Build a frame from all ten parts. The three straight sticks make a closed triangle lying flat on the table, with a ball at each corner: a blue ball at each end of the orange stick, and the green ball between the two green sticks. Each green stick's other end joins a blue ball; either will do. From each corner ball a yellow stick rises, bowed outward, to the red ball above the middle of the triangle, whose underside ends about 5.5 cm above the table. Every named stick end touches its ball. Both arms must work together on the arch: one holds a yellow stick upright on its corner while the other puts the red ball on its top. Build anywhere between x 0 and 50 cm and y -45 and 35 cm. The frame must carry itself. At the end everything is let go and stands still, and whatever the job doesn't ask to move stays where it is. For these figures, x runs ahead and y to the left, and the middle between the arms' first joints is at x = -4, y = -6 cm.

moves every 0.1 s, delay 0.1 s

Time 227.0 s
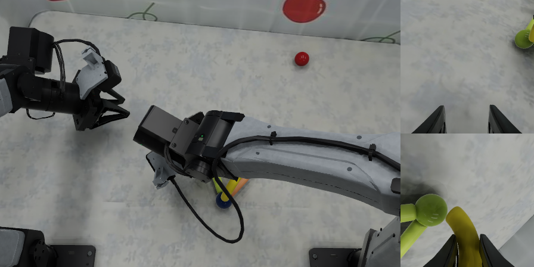C565 R499653319501582557450451571019 L459648333572566520538487408036

R511488500522506492490
R512491502522507491490
R511494503520506491490
R510499504518506491490
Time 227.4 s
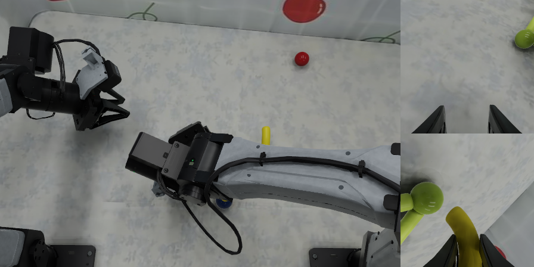C565 R500651317509570571448443563019 L459648333572566520538487408036

R511500506516505493490
R509500506516504493490
R508499505514503495490
R506497504511502496490
